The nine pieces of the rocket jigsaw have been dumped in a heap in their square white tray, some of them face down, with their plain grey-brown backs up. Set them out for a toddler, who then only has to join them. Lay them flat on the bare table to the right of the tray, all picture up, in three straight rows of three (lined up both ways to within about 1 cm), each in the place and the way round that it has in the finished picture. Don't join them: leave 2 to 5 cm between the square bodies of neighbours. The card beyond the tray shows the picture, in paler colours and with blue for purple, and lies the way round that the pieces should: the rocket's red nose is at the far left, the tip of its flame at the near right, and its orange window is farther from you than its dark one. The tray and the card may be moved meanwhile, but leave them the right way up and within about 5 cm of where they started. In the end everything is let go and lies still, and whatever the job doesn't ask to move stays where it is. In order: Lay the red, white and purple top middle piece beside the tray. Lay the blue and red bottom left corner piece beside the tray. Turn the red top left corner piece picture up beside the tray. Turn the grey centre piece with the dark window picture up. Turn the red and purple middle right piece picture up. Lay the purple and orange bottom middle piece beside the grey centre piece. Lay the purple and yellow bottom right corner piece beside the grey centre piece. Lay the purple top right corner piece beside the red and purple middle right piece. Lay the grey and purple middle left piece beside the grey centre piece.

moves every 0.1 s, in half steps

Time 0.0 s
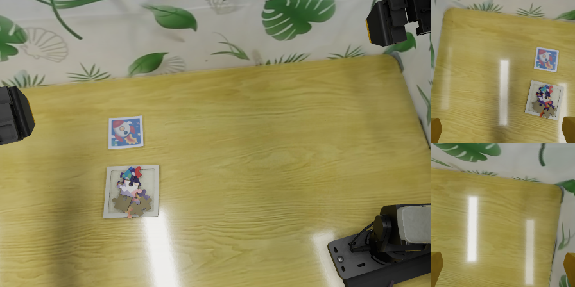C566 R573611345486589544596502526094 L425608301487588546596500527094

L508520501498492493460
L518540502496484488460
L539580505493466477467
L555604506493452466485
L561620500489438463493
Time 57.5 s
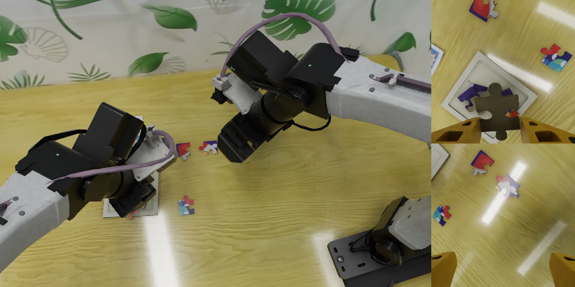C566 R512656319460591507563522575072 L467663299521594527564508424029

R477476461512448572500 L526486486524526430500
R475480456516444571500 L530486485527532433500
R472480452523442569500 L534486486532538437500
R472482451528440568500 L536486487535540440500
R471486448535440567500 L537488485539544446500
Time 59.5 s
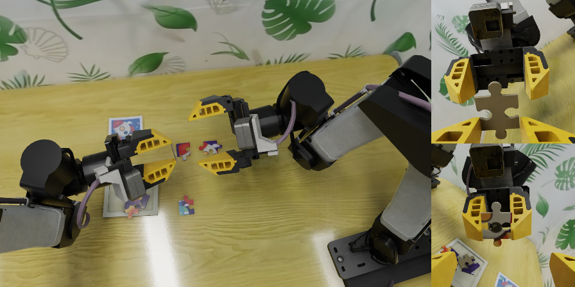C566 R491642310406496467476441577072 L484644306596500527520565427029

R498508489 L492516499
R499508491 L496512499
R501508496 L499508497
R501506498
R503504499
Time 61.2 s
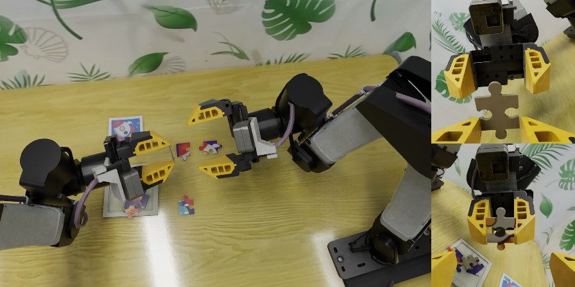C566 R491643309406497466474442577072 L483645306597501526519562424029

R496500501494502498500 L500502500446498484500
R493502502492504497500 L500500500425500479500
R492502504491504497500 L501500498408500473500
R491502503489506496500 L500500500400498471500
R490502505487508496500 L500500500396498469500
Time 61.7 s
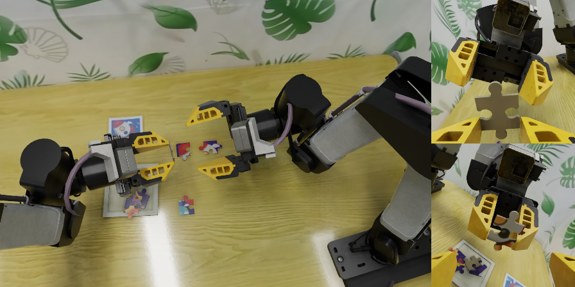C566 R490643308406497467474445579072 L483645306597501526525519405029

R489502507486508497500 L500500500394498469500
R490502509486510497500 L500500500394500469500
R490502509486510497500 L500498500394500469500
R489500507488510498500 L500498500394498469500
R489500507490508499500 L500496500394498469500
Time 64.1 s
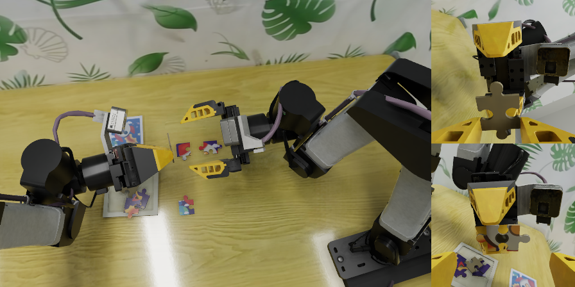C566 R487645310403496475479457588072 L483645306596500527513412454029

R491498497
R483498494498500499500
R480496496
R478494501
R477494505
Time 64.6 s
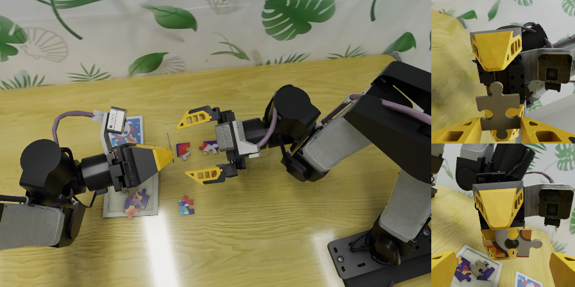C566 R485645307404497474477458588072 L483644306596500527513413453029

R474492508
R478490509
R480488510
R480488508
R484488509
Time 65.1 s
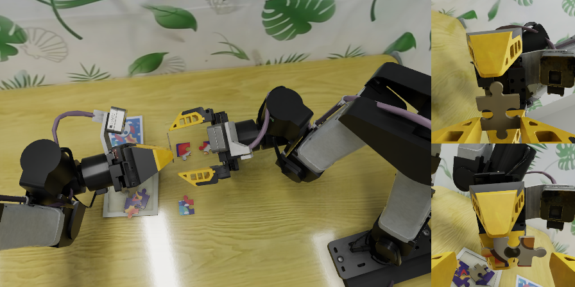C566 R482645307403497474477459588072 L483644306596500527513413453029

R488490511
R490490509
R490490509
R490490509
R490490509
R494492506
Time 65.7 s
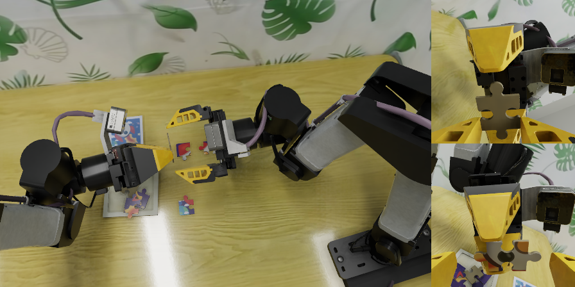C566 R481645308403497475478458588072 L483644306596500527513413453029

R497496503
hold
hold
hold
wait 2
R500500500500500500482
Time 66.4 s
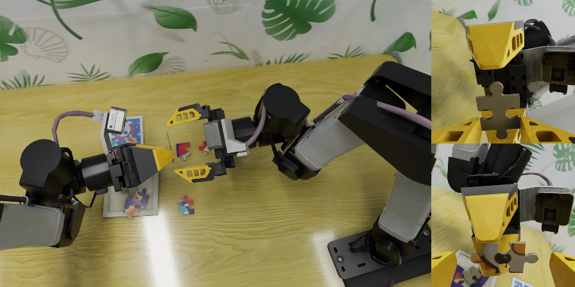C566 R481644308403497475478458588072 L483644306596500527513413453029

R499498502500500500482
R499498502500500500483
R499498502500500500492
hold
hold
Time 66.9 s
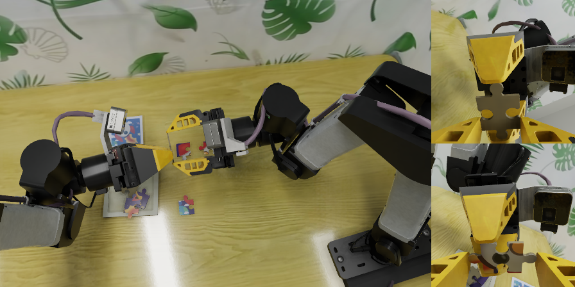C566 R481644308403497475479458588050 L483644306596500527513413453029

L499500502502500501519
L499500502500500500519
L500500500500500500511
hold
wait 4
R512500502 L480500496
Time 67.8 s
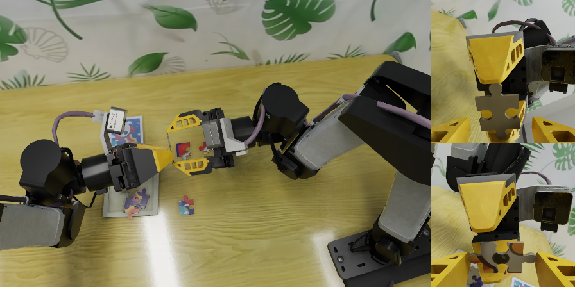C566 R481644309403497475479458588050 L483644306596500527513413453047

R521500505 L461500489
R526504505494504494500 L458502488501494503500
R530508504488508485500 L465502484500490506500
R542518501477516467500 L463506483500480519500
R551522505475526456500 L451508488502470530500
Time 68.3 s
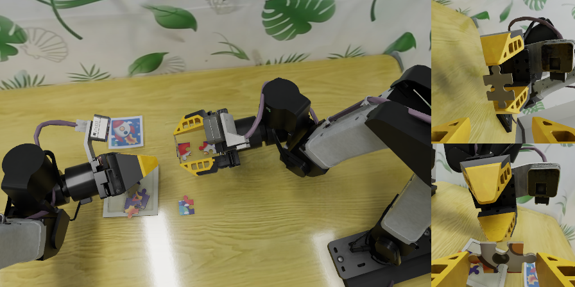C566 R485648309403510478476475594050 L476646303594508534521410463047

R553524512481532449500 L443504493515466543500
R549528519490532448500 L439506500522466554500
R540536524496530442500 L437512504521474564500
R527530532505528441500 L436508514521480570500
R518522535512522441500 L435500524522490579500
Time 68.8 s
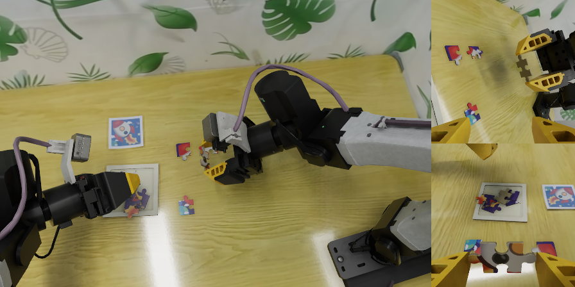C566 R496659309416554488489504599050 L465652297578542547557421476047

R513528532515516437500 L432500526519498582500
R512536527517510432500 L431508523511508586500
R510550527517506425500 L430512521504516588500
R512558527516502421500 L432520519498528588500
R512558527518498422500 L435528516489536589500
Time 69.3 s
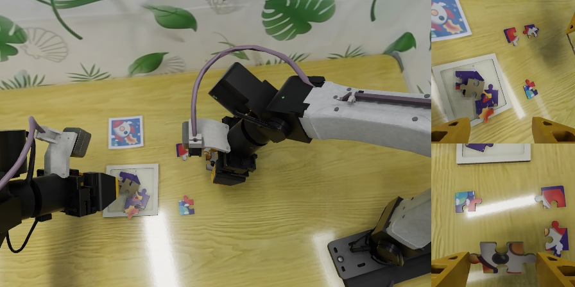C566 R500668310456589491495508600050 L453656296549578538587458474047

R510554527519492424500 L439532511481546587500
R511552525520488429500 L439532511476554583500
R507542523519488445500 L439532511473558575500
R506532521515488461500 L442530510468562569500
R499530515511492479500 L454522512476552553500
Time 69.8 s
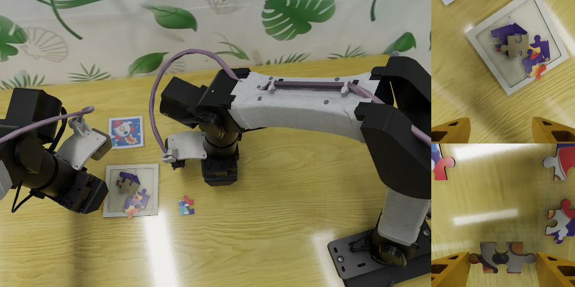C566 R502676312496600495493504600050 L443663295514599506586491449047

R496538507508494490500 L464514513483542539500
R496540501504494493500 L477504511490526524500
R497540497502496494500 L490500511494516513500
R504532495502496494500 L499500510497508508500
R506524496 L501500509497504503500
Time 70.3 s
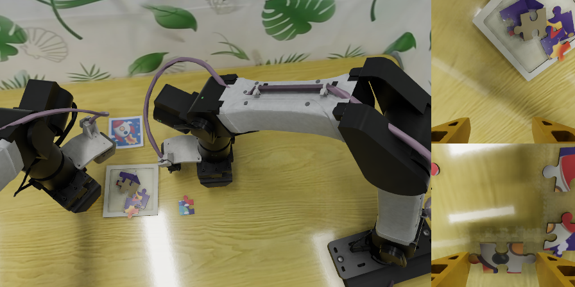C566 R500680313498600497491502600050 L439664295502600500578499438047

R508520494499496496500 L504502508
R511520493499496496500 L504502508
R511520493499496496500 L504502506
R511520491498496493500 L503500503
R513518492498498493500
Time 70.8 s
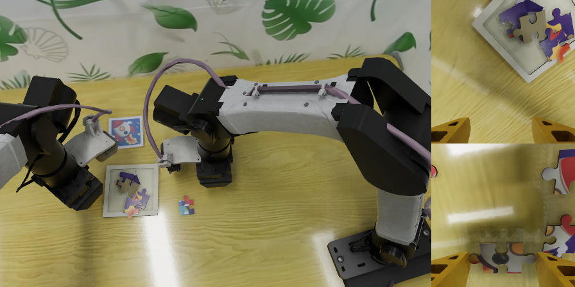C566 R500681313498600498491502600050 L440664296502600499578498437047

R511514493497498495500
R508508496
R503504499
hold
hold
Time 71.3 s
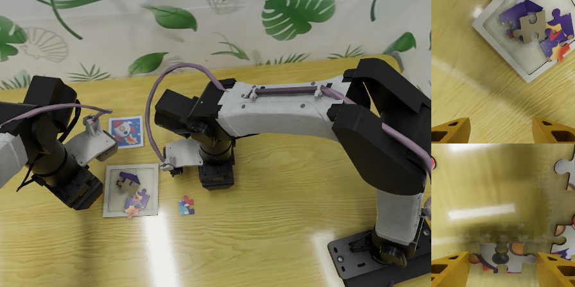C566 R501682312500600497490503599050 L440664296502600499578498437047

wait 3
R499506497
R497512497
R497514495502500501500
R498514493
R498514493
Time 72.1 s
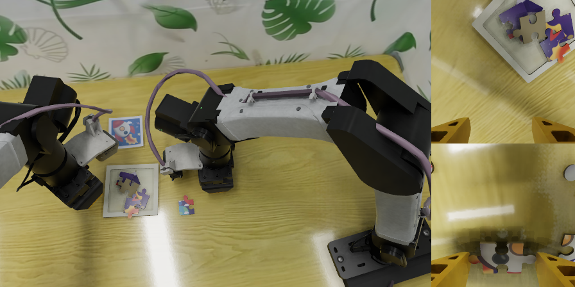C566 R501685311499600498489502599050 L440664296502600499578498437047

R499510497
R501508498
R500506500
hold
hold
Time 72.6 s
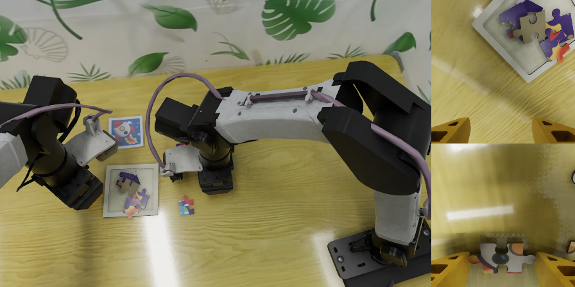C566 R501686311499600498489502599050 L440664296502600499578498437047

R500500500500504500516
R500500500500504500517
R500500500500504500510
hold
hold
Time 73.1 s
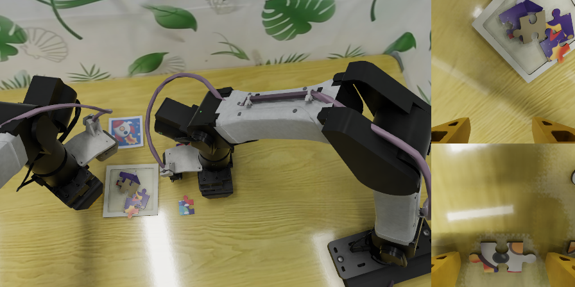C566 R501686311499600498489502599066 L440664296502600499578498437047

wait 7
R491488503503498505500
R482474509504500508500
R473460512506500513500
R465446518509500518500
R469434517509504518500
R473420516507510517500
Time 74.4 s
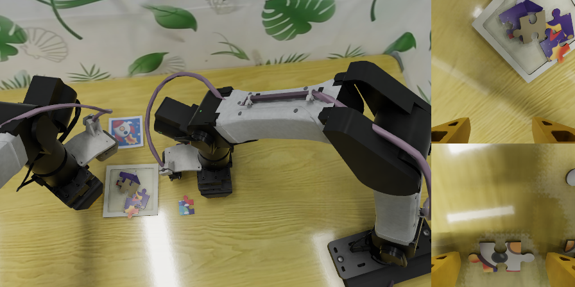C566 R500685311498600498491502600066 L440664296502600499578498437047

R491398520506542515500 L505504504501516503494
R508384522502572511500 L511506506503530505494
R528390524502594511500 L523512512506562508500
R540400530504608512500 L530516518508584513500
R554418529504608508500 L535522522508602515500
